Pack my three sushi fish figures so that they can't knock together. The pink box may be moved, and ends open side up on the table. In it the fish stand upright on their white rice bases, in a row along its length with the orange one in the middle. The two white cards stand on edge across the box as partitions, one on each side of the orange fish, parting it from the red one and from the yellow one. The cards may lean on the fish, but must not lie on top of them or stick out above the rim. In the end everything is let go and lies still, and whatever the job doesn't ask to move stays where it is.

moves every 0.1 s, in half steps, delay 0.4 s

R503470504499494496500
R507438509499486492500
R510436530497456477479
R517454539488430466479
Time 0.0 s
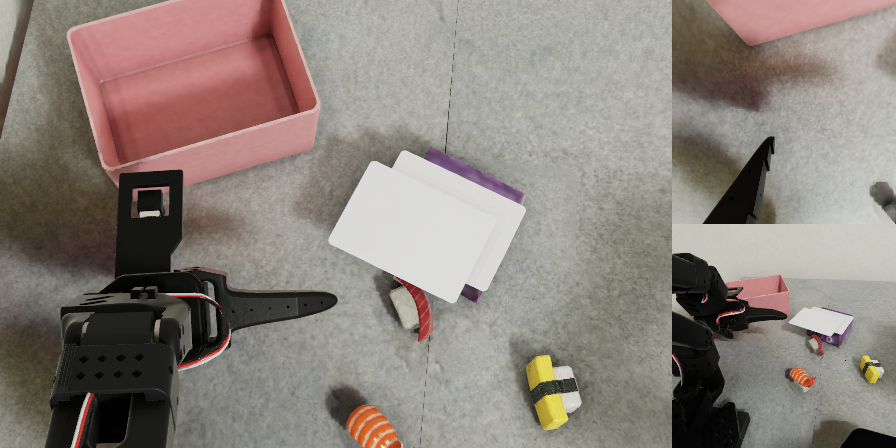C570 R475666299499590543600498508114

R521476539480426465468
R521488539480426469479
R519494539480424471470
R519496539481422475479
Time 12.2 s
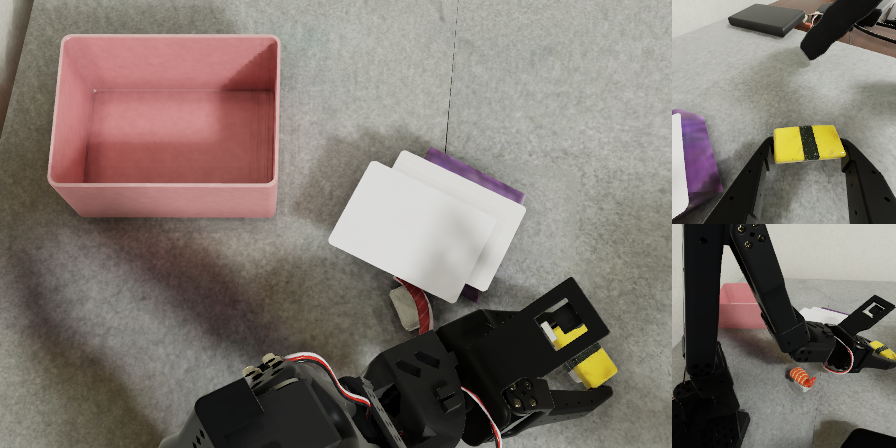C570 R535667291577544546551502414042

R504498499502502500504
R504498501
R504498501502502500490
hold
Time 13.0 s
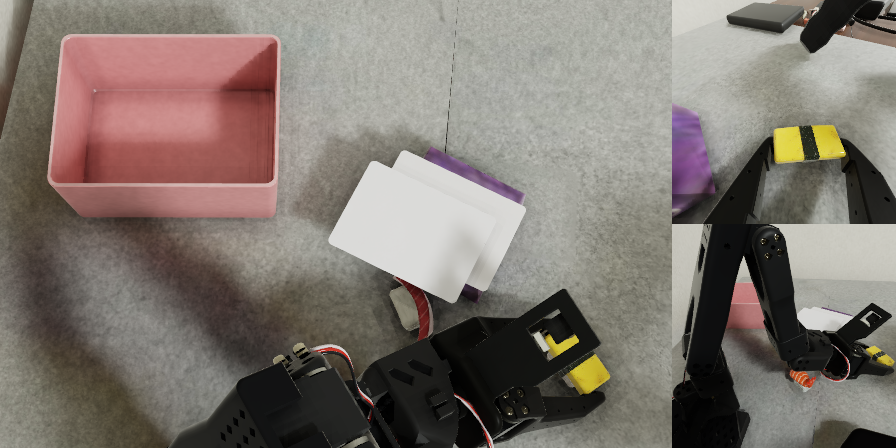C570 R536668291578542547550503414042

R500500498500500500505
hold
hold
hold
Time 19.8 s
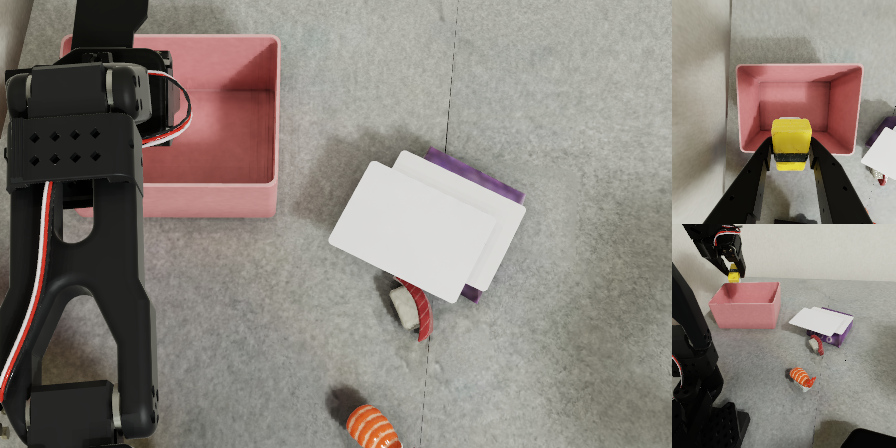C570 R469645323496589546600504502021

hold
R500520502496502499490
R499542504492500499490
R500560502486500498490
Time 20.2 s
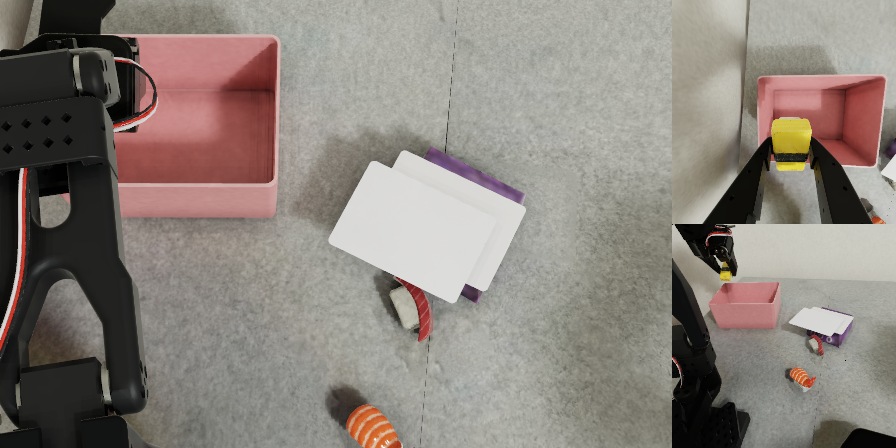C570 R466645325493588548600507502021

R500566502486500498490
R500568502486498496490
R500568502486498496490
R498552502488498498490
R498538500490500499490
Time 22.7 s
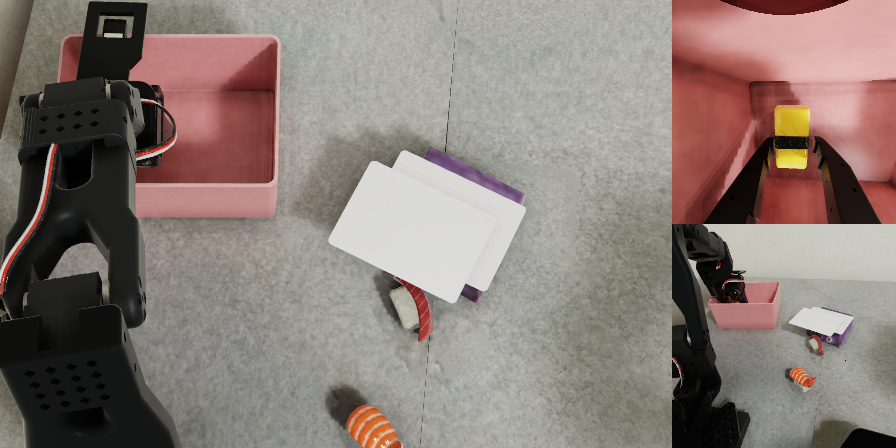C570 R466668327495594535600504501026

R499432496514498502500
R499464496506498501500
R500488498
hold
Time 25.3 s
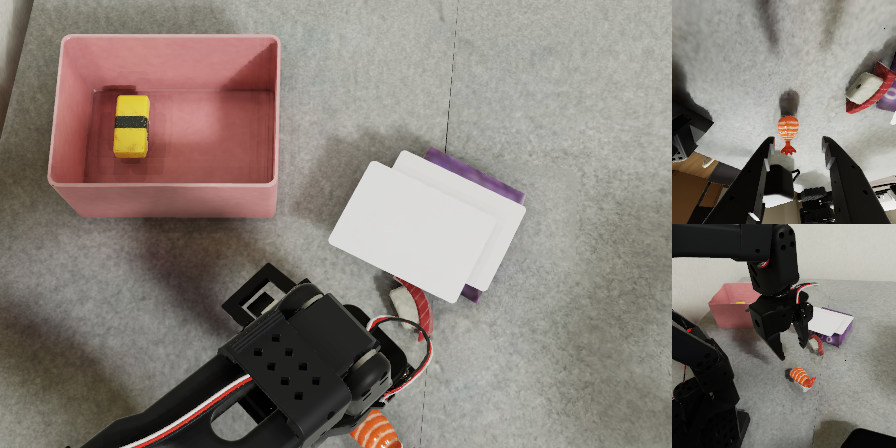C570 R503660281503600503571496570032

R502500498
R502502498
hold
hold
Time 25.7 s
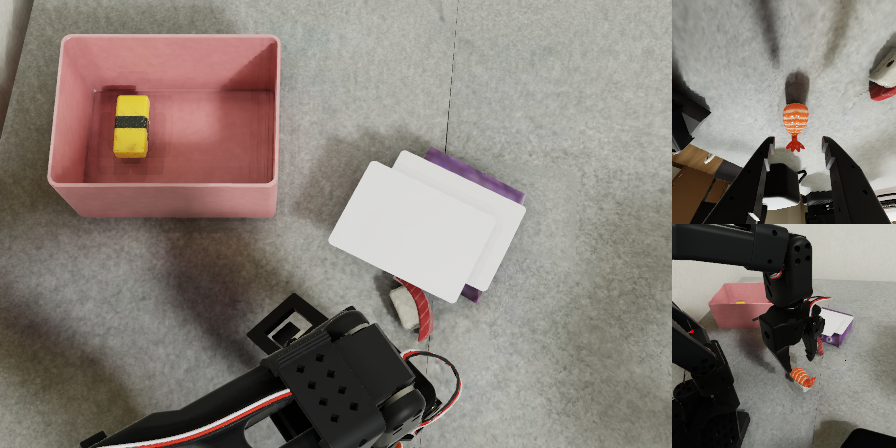C570 R504662278500600500572500569032

hold
hold
R497510504500500500505
R495522505500500500505
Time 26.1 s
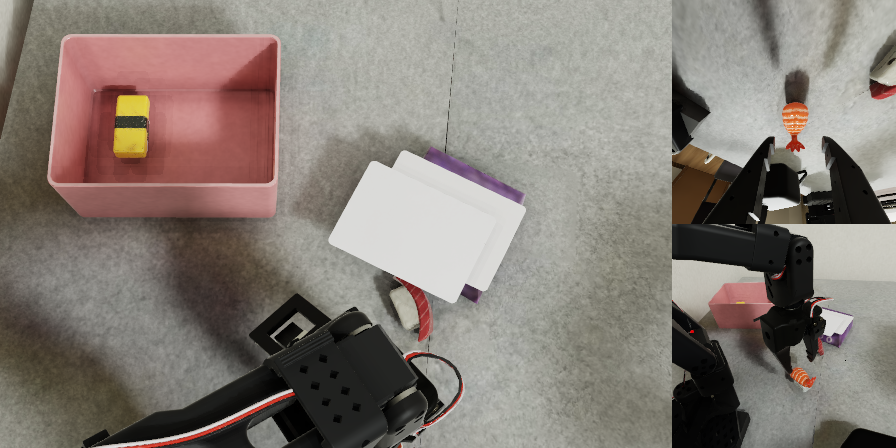C570 R504662278500600500573500568032

R492530503
R494532501
R496526501
R496520501
R496510501500500502477
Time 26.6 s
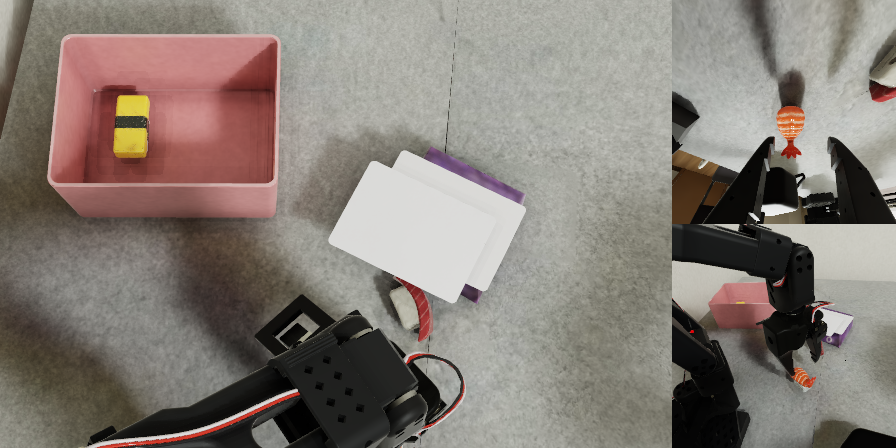C570 R505664278502600501573498568036

R494504501498500502477
R496502501500500502485
R496502501500500502493
R496502501500500502493
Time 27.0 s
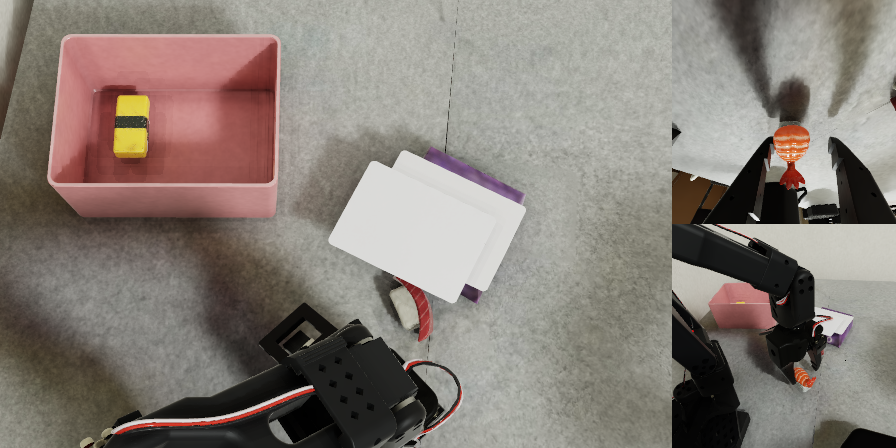C570 R505669279502600501573498568033

R496500501500500500493
R496500501
hold
hold
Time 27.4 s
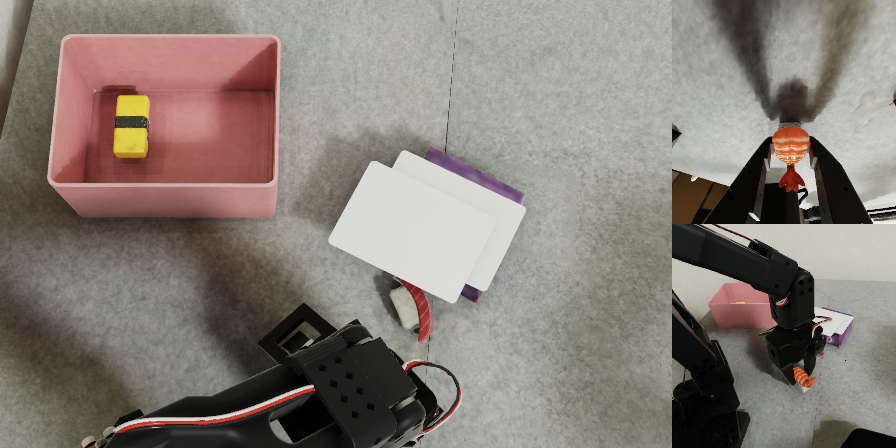C570 R505669279501600501573498568021

hold
R483482524504500497490
R465462548509500491490
R458446569518498488490
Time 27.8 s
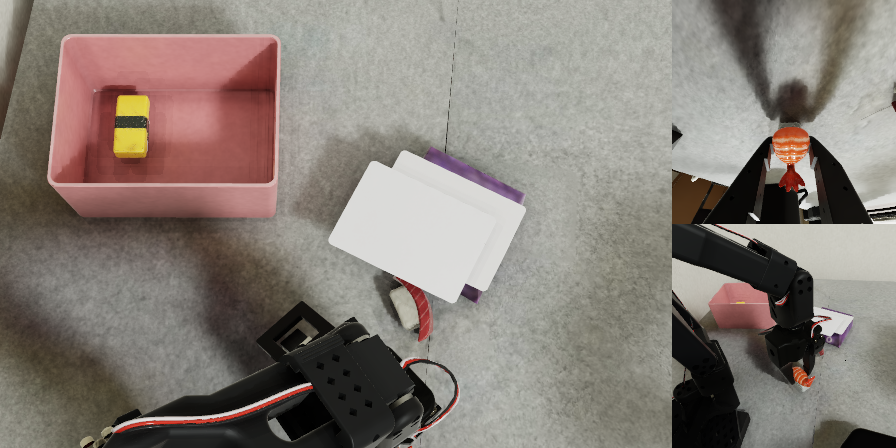C570 R505669279501600501573498568021

R455440581523502491490
R450438584525508495490
R447440582526514501490
R447440580525522507490
R447440578525526511490
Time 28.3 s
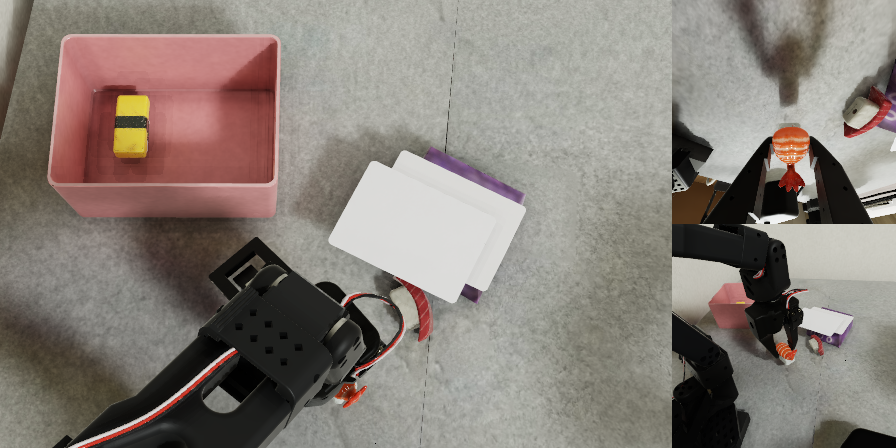C570 R497662289506600508576490565021

R447442578524530515490
R447444578522534519490
R452468572523542525490
R456490569526550530490
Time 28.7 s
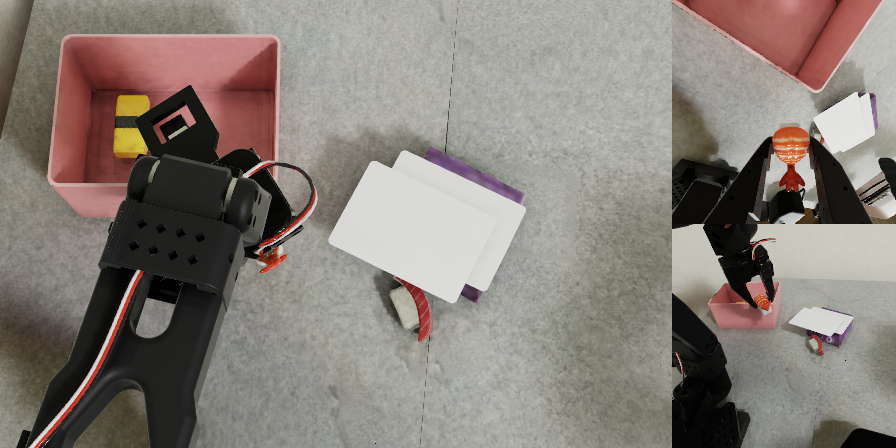C570 R485648309505596529587481545021

R474518541519538525490
R492536513512524516490
R500524498503512506490
hold
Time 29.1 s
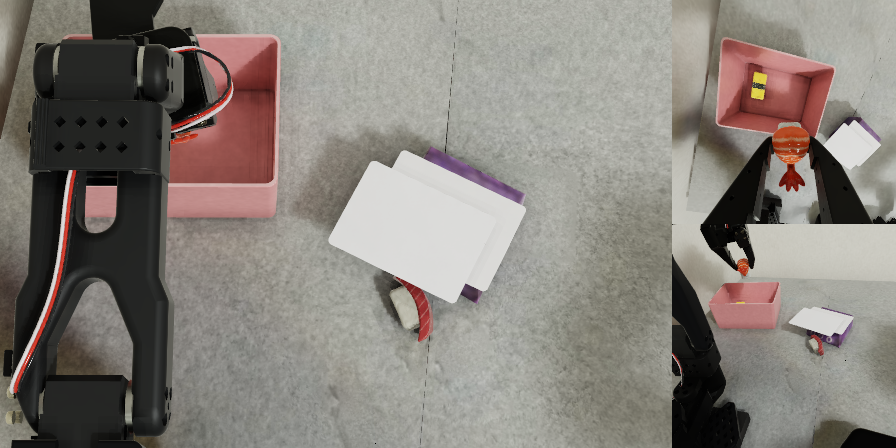C570 R476641322500591541598492516021

R499492504
R499492504
R500492502
R500494502
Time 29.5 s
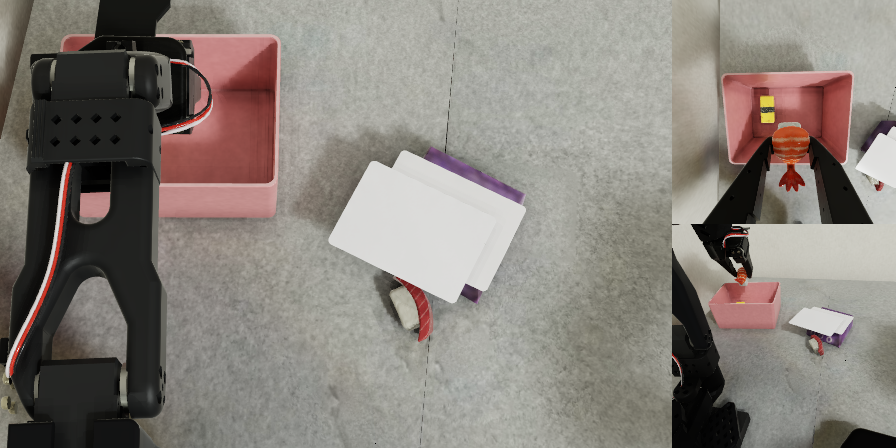C570 R474647325499589546600501500021

R500496502
hold
hold
hold
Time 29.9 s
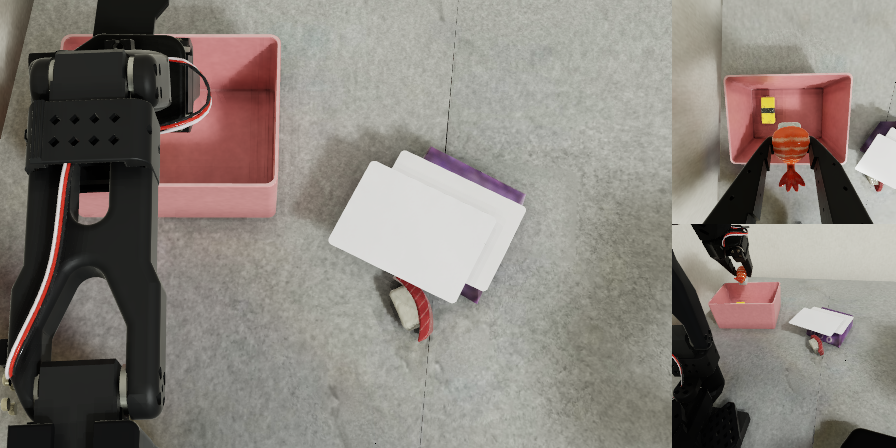C570 R474646325499588547600501500021

R500522502496500499490
R498544502492500501490
R496562501486500500490
R496568501486500500490
R498570502486498498490
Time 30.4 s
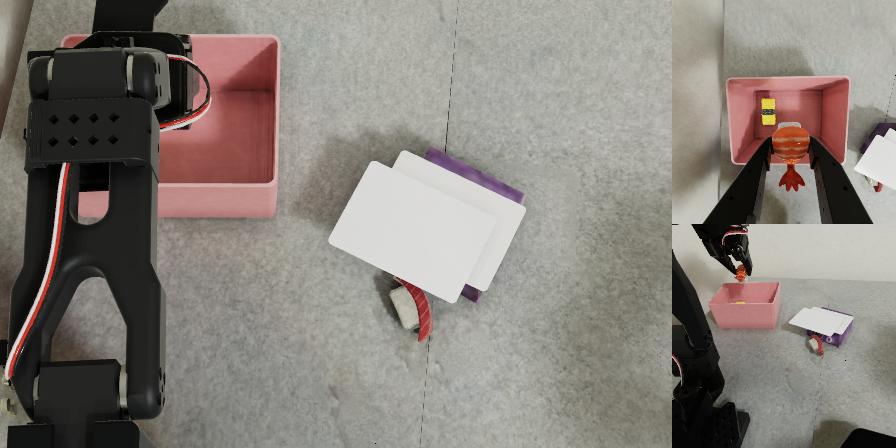C570 R474646326499587549600501500021

R500570500486498498490
R500554500488500498490
R500540500490500499490
R500528500
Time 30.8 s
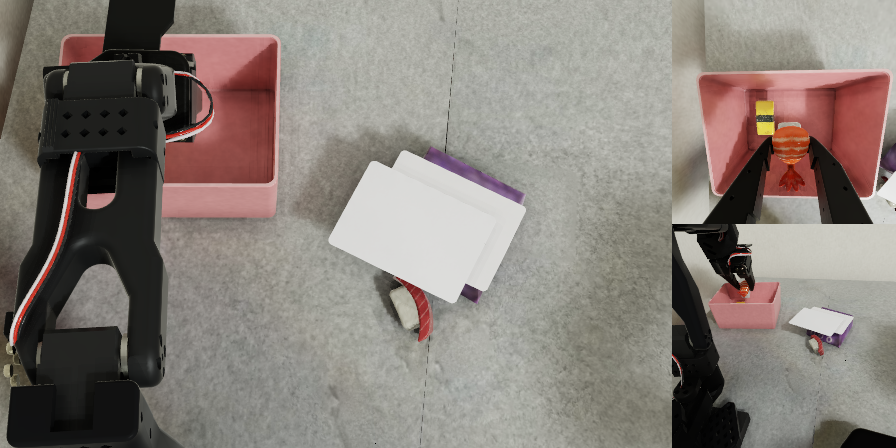C570 R473656327499590543600501500021

R500518502
R500512500
R500508498
R500504498
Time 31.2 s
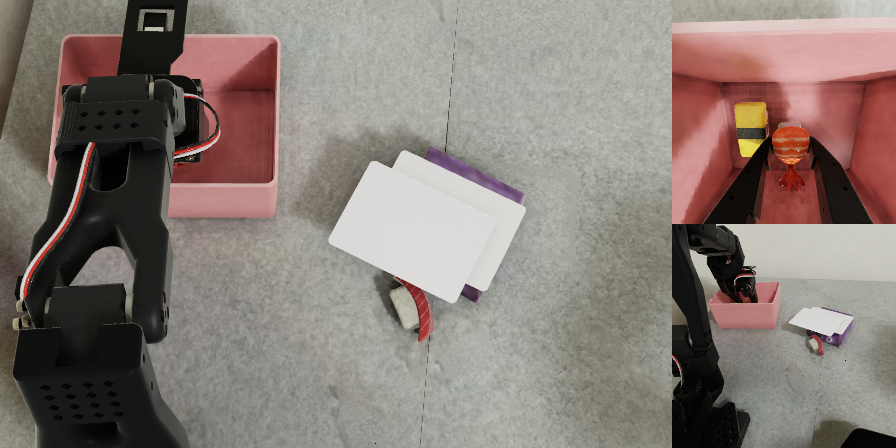C570 R473667327499593536600501501021

hold
hold
hold
R500502500498500500514
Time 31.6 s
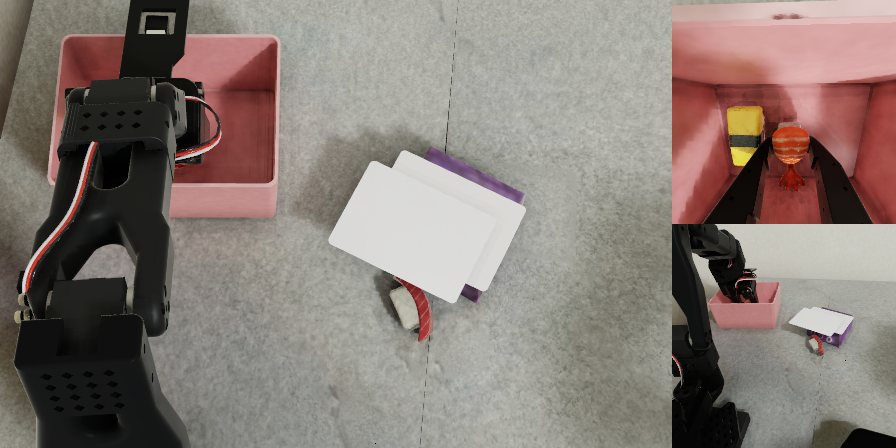C570 R473668327499593536600501501021

R500502498498500500505
hold
hold
hold
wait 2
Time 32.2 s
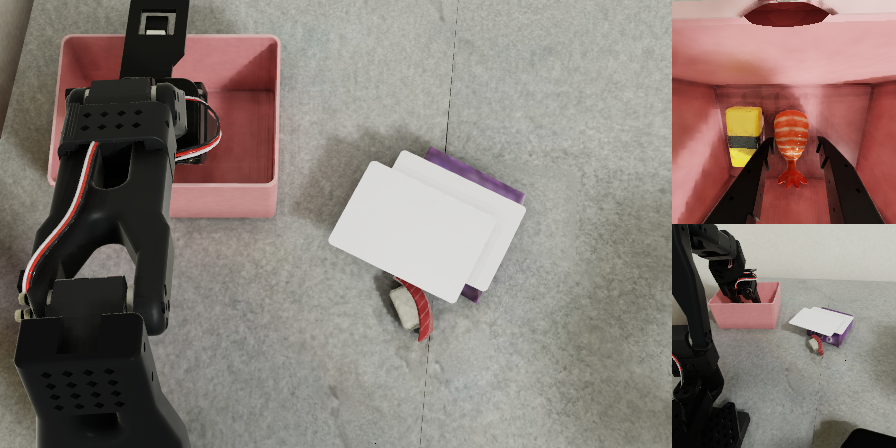C570 R473668327499593536600501501027

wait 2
R500486498
R501470496504500501500
R501434496512500502500
R501408494518500500500
R501416496518500500500
R503432496514502502500
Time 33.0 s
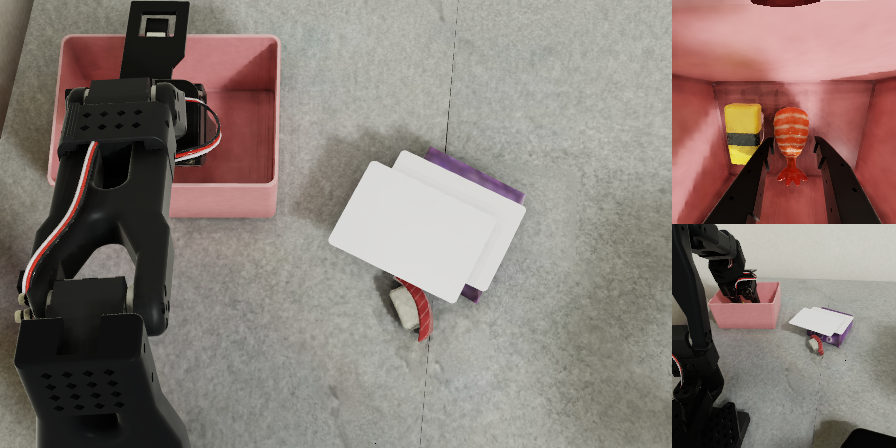C570 R473667327499593536600501501026

R502460498508502501500
R502484502
R502496500
hold
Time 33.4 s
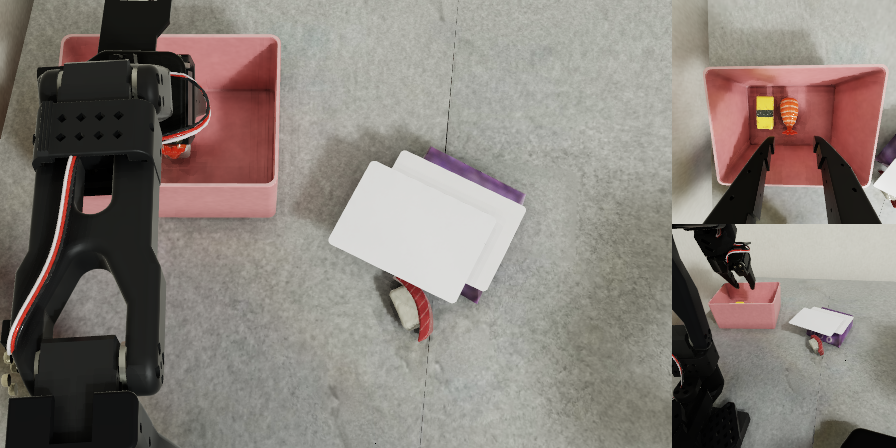C570 R473652325498590544600501501026

hold
hold
hold
R522494487510486487500
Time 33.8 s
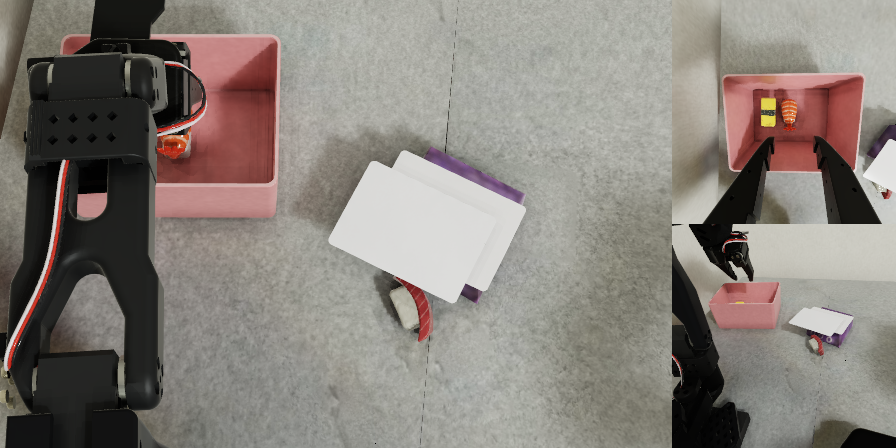C570 R473649326498589546600502501026

R544492476520472474500
R562492462525464461494
R571490451525462449495
R574488447522466442494
R574488447519472436500
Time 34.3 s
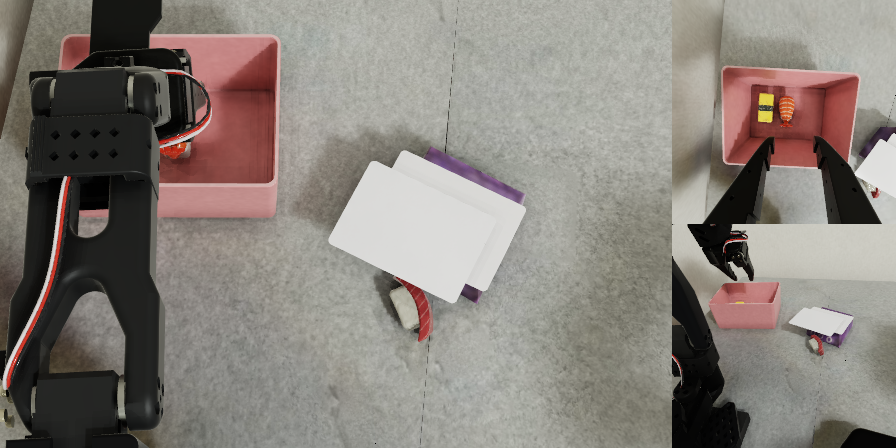C570 R475648324499587549599495510026

R569500451513476431494
R565508452508480426495
R545532466501480434495
R527550481496478443500
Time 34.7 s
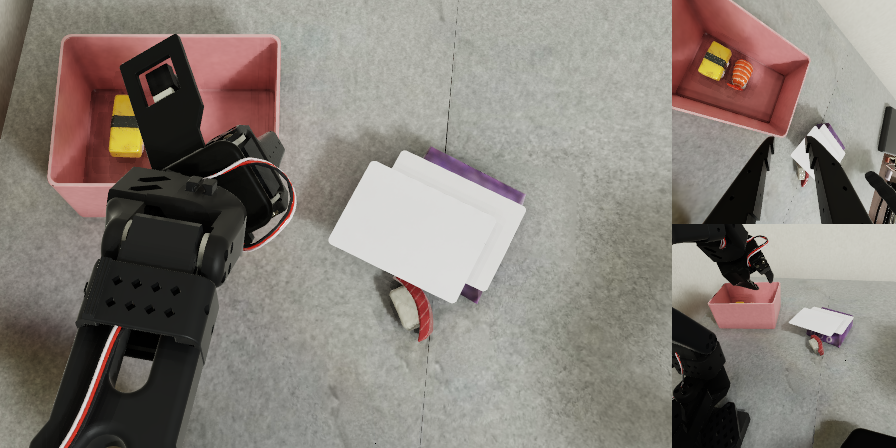C570 R489646314515575565582454534020

R512548487493484463500
R505538491492492481500
R503522494495496491500
R501512496
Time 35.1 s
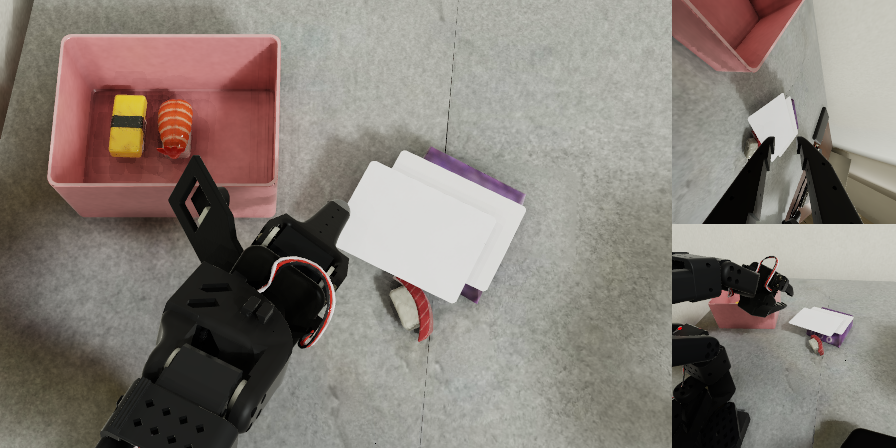C570 R500649307536557574540419543014

R500504498
hold
hold
hold
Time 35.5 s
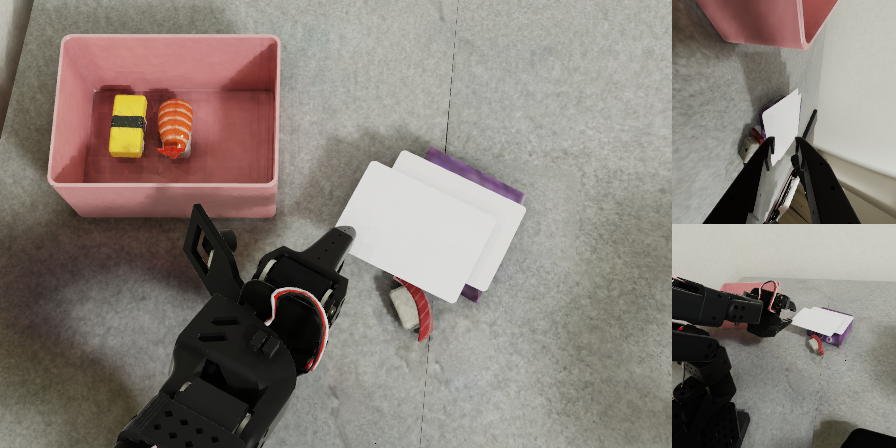C570 R501655306539554575526416547013

hold
hold
hold
hold
R502504498502500498500
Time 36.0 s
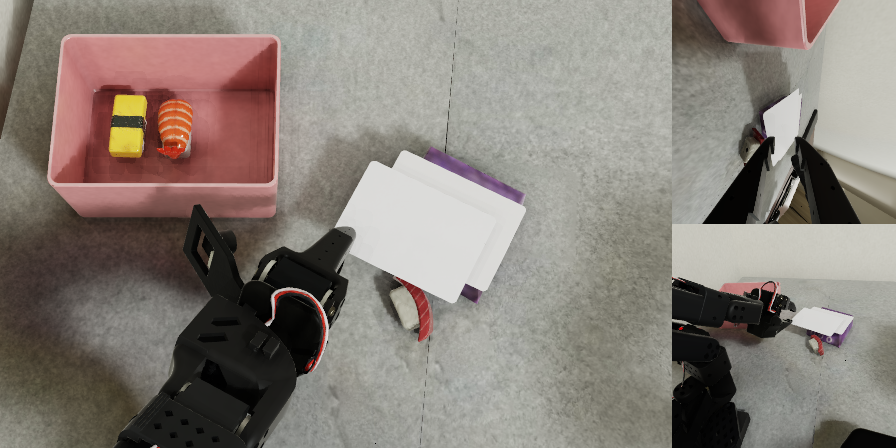C570 R501655306539554575526416548013

R502506498504500497500
R500510498502500498500
R498512498502500498500
R498512498502500498500
R498514498502500498500
R498512498
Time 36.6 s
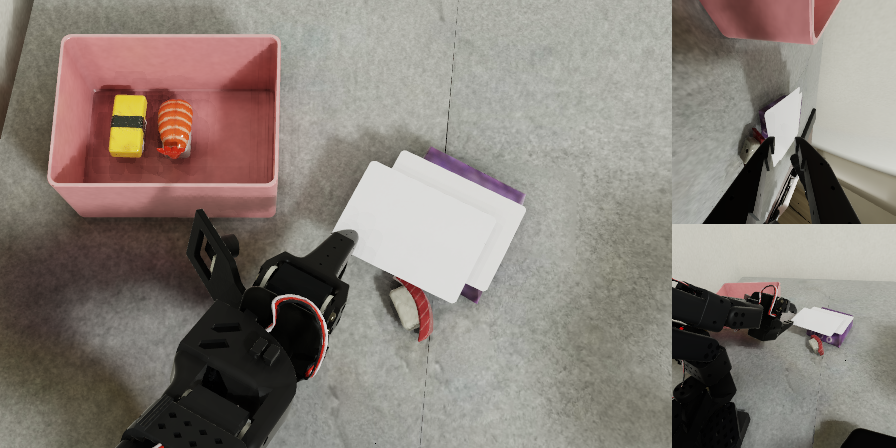C570 R501656305540551576524414545013

R498514498
R500510502500500500500
R502510502
R501508504502500498500
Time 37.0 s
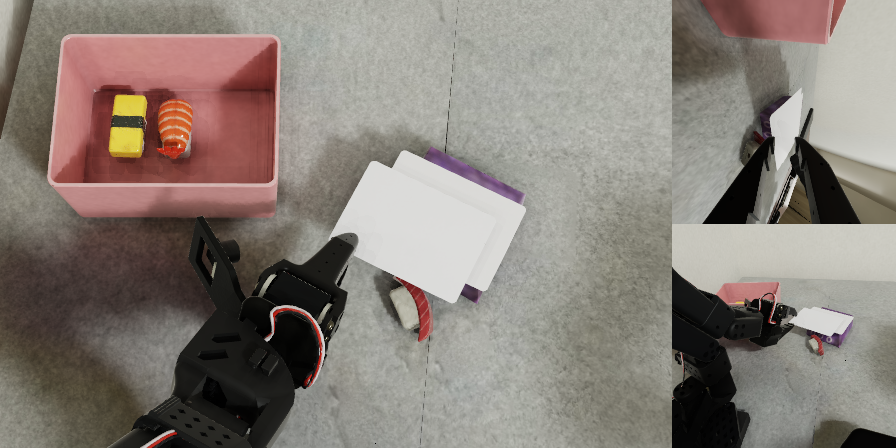C570 R501658305541548577522412542013

R505504509506500497500
R505504509506500497500
R505500511509500495500
R506500513509500495500
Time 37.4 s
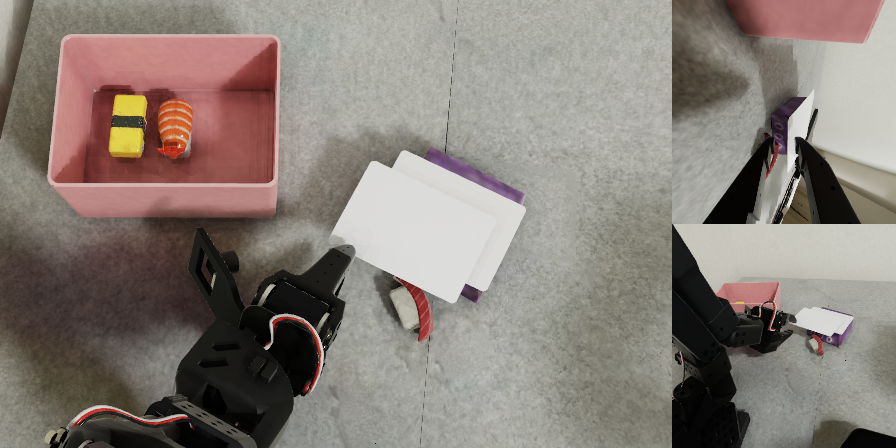C570 R501660305541547578522412542013

R508500513509500495500
R507500511509500495500
R505500511506500497500
R503502506
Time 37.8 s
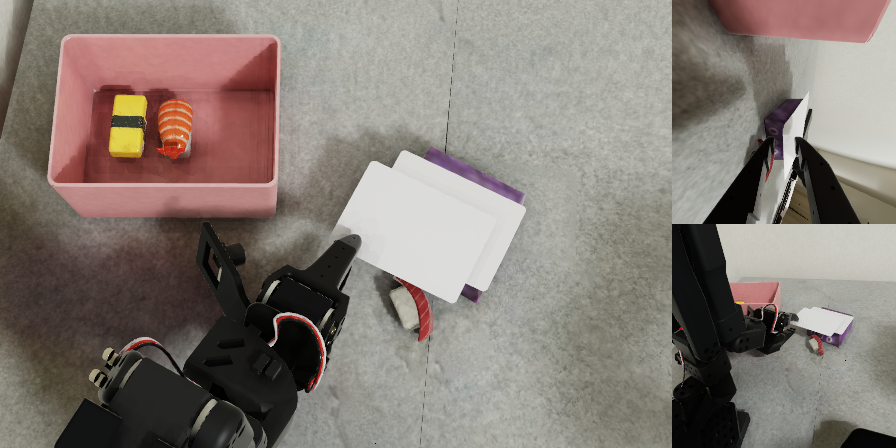C570 R502661307543542580519409537013

hold
hold
hold
R500496502
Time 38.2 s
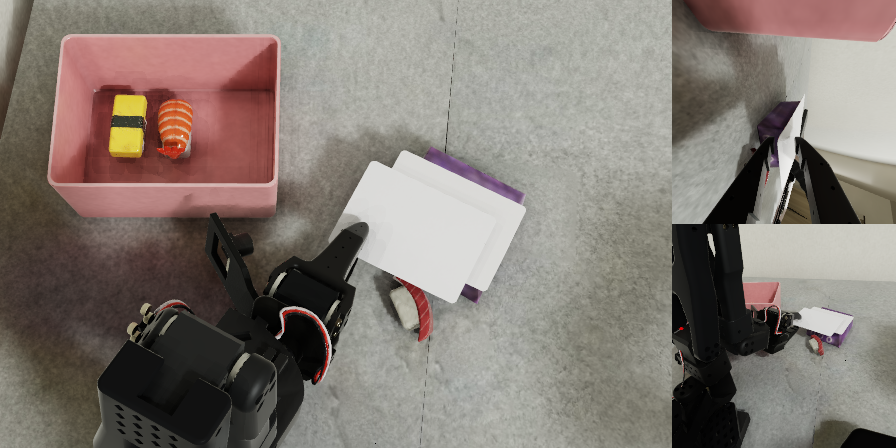C570 R503661309544537582517407533013

hold
R500494502502500498487
R500492500500500500487
R498490498502500498494
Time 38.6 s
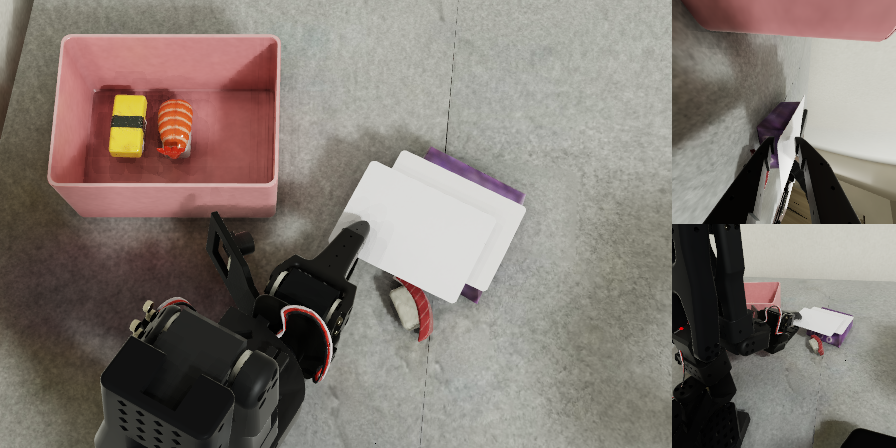C570 R503661309544537582517407533013

R497494494502500498500
R497494496504500499500
R498494498504500497500
R500492498506500497498
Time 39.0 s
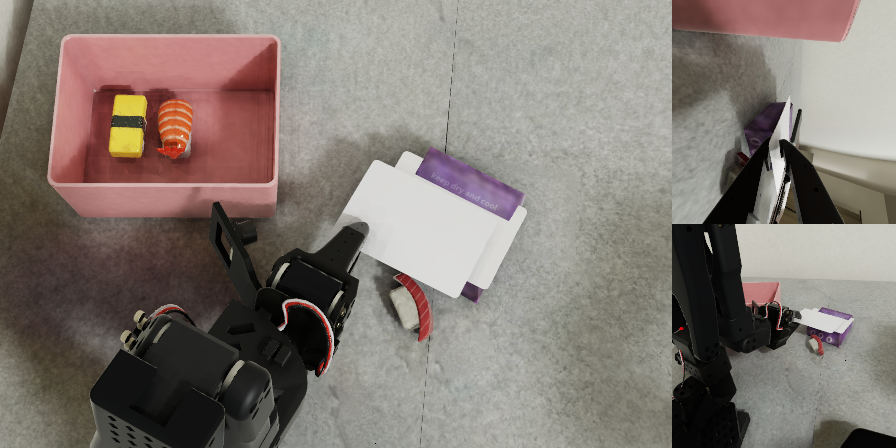C570 R503658310544533583515406529003

R500494498506500497499
R498496498508500497499
R498498498509500495499
R498486498
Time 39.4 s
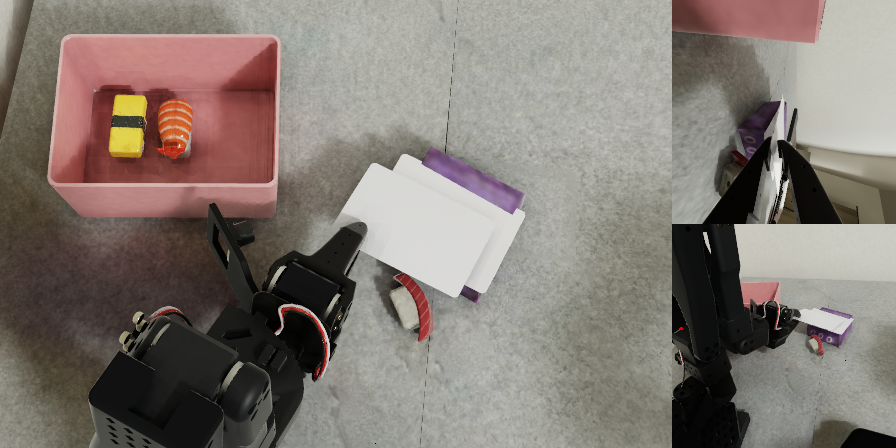C570 R503656309545528585512404525001

R498474498498500502499
R500476500
R500488500
hold
